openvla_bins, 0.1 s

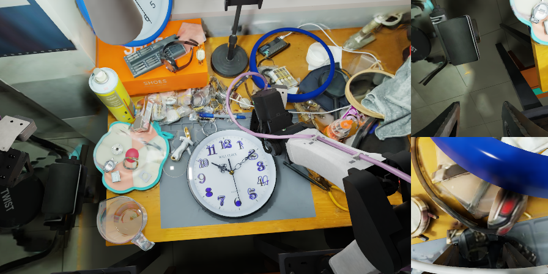R 174 -61 791, 8 -31 95, 99 11 -5, 36. L -387 67 575, 0 28 96, 96 26 -8, 35. Camera 760, 0 -28 -96

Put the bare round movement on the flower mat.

128 128 128 128 128 128 103 128 128 128 128 128 128 99
